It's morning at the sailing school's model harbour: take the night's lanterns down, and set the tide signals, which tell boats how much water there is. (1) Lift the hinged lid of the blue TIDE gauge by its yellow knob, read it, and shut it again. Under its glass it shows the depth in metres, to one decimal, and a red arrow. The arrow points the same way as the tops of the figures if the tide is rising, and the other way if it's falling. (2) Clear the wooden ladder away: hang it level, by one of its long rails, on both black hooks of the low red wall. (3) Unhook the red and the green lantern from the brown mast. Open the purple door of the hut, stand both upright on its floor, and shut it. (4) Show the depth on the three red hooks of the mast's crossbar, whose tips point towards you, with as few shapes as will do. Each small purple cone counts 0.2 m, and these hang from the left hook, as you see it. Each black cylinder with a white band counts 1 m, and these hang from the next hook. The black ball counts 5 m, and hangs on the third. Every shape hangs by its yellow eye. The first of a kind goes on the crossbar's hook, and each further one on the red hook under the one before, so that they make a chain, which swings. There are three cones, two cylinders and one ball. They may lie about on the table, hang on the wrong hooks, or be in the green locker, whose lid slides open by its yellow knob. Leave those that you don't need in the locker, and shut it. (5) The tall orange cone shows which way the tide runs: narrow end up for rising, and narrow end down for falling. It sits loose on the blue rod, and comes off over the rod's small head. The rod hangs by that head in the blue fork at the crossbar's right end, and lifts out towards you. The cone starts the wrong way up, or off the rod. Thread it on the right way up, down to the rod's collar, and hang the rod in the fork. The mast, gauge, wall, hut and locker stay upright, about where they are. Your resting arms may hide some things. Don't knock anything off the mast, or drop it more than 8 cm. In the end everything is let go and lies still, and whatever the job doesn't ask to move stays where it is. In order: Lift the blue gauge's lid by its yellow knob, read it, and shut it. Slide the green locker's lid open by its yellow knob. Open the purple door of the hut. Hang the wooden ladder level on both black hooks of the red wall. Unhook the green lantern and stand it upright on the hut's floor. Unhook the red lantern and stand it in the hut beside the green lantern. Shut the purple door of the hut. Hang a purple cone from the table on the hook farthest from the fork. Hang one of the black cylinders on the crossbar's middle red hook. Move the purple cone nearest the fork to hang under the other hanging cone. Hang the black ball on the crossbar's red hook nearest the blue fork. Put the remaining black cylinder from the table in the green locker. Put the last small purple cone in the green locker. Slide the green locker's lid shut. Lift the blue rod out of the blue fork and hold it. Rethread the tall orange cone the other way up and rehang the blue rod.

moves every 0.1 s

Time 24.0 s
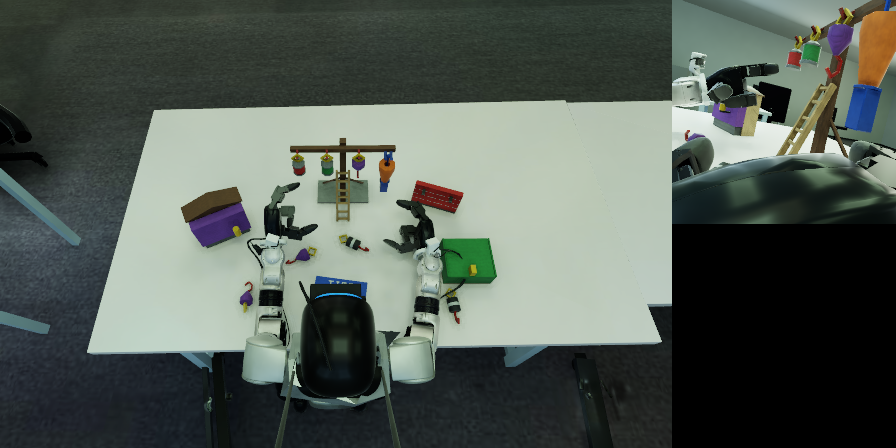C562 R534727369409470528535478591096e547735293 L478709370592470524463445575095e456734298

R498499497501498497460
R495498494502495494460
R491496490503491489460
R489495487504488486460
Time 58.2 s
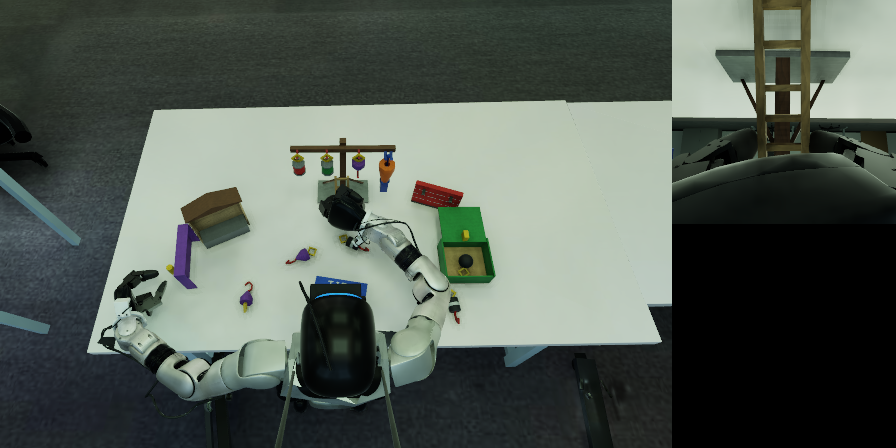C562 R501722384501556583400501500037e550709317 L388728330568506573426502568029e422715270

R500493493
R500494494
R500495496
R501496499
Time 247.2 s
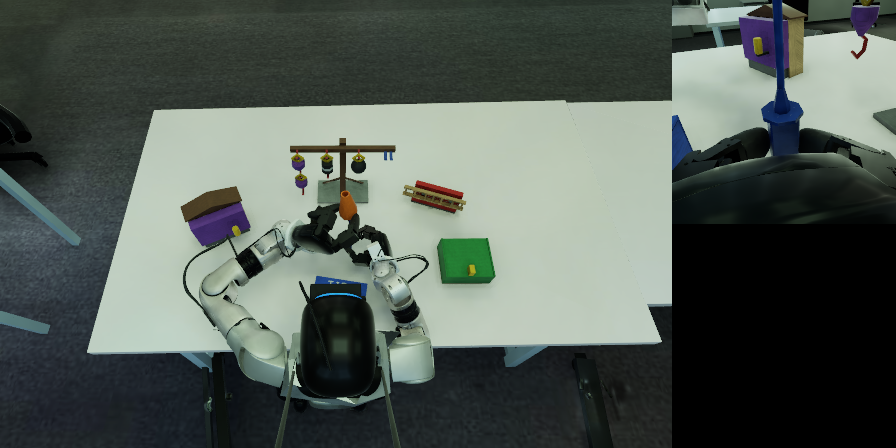C562 R505730353407522530531504595018e542734297 L503688353569501572571485431038e435699313

L502506503509501509490
L501505503507500507490
L501504503507500507490
L501505503507500507490
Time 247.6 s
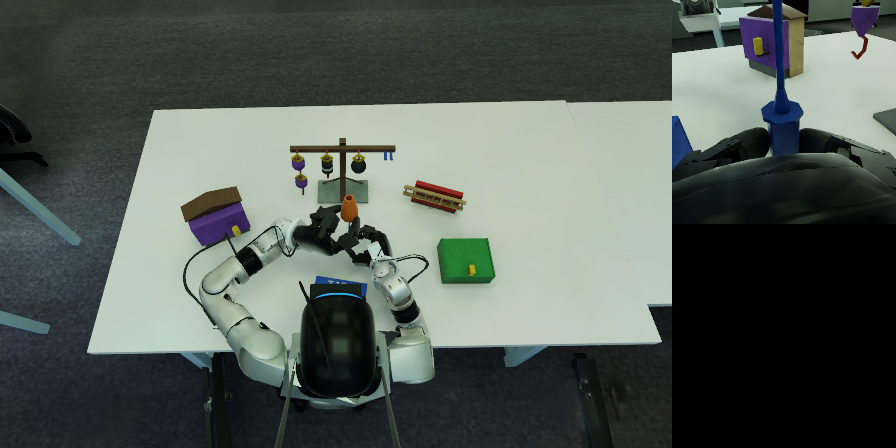C562 R505730353407522530531504595018e543734297 L504691353570502571571497430038e435698314

Re506498501 L501503503506500505490
Re506498501 L500501503503500503490
L500498502
L500497502
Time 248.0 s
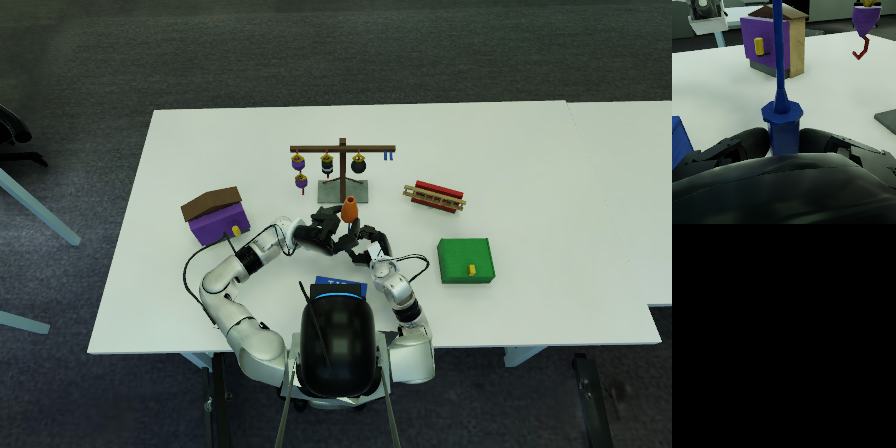C562 R505729353407522529531504595018e544734297 L504692353570502571571502430038e435698314

L500497502
L500496502
L500497502
L500498501
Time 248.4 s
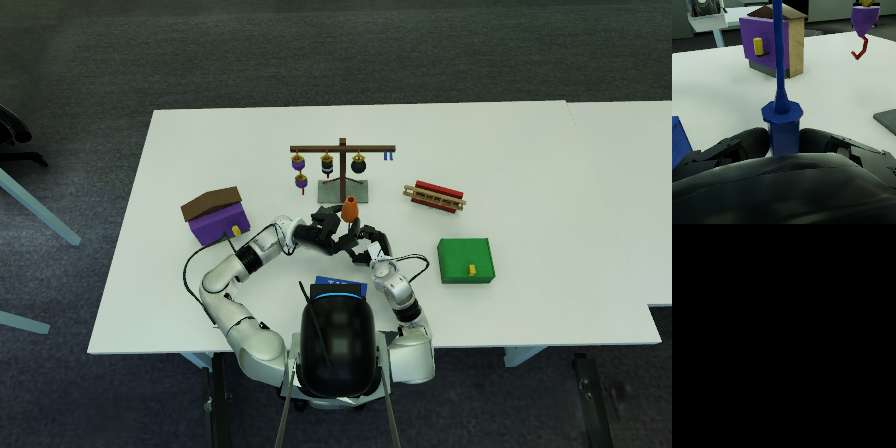C562 R505730353407522530531504595018e544734297 L504691353571502571571503429038e435697314

hold
hold
hold
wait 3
L500505499501500499490
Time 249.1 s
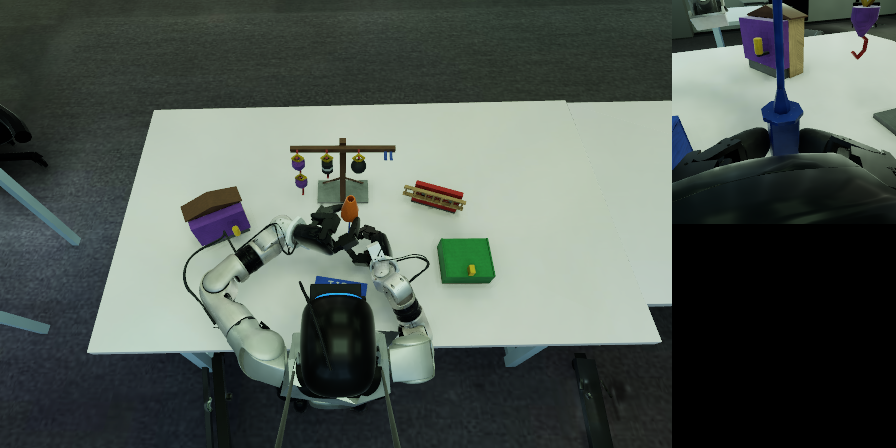C562 R505730353407522530531504595018e544734297 L504691354571502571571503429038e435697314

L500509499
L500512499
L500513499
L500510500
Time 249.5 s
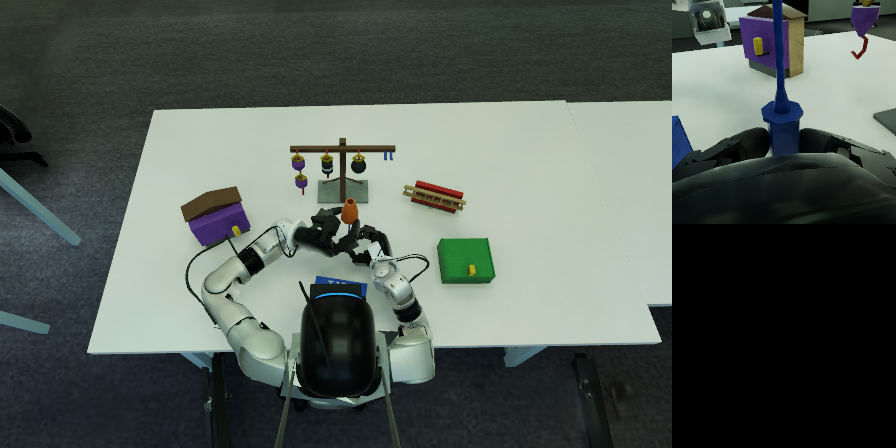C562 R505730353407522530531504595018e544734297 L504694354570500571571502430038e436699314

L500509499
L499509500
L500509499
L500510499
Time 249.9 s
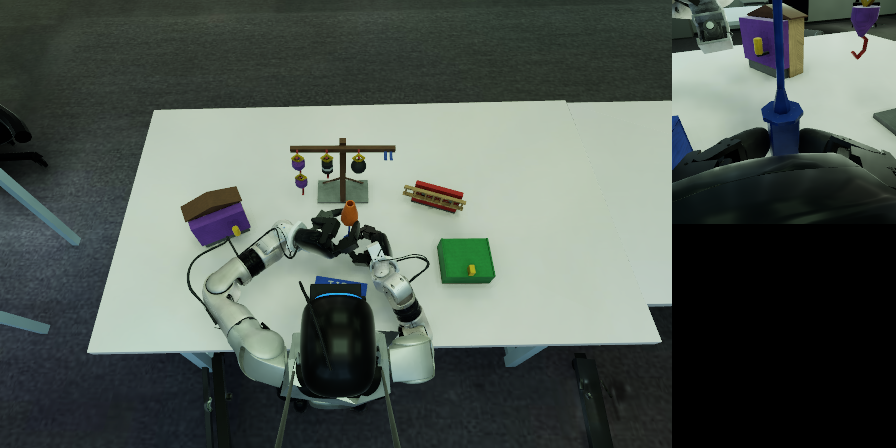C562 R505730353407522530531504595018e544734297 L504696354570500571571502430038e436701314

L500511499
L499510499
L500507499
L500504499
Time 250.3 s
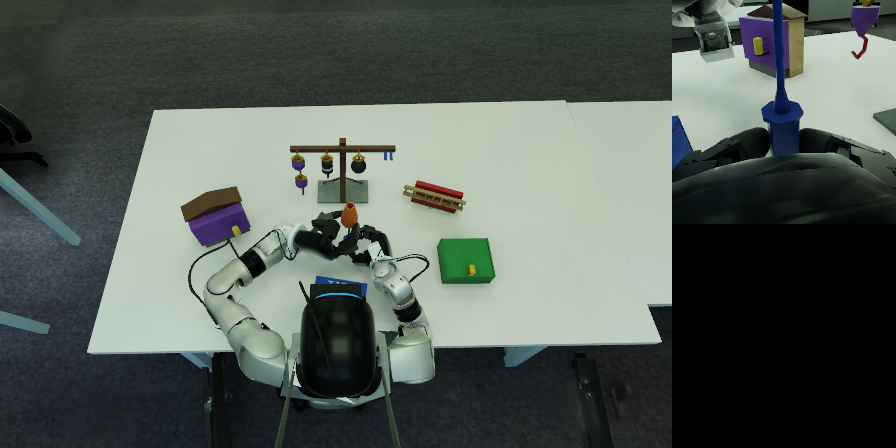C562 R505730353407522530531504595018e544734297 L504698354570500571571502430038e436702314

L500504499
L500504499
L500503499
L500502499
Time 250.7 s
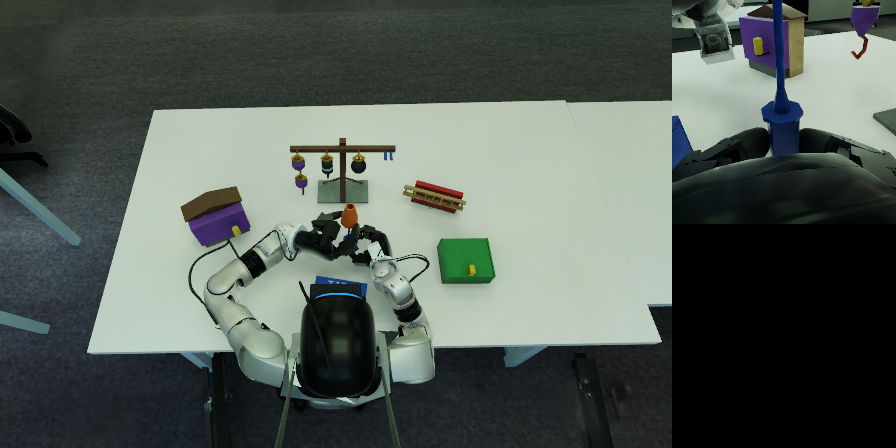C562 R505730353407522530531504595018e544734297 L504699354570500571571503430038e436702314

hold
hold
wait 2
L500508500
L500515500
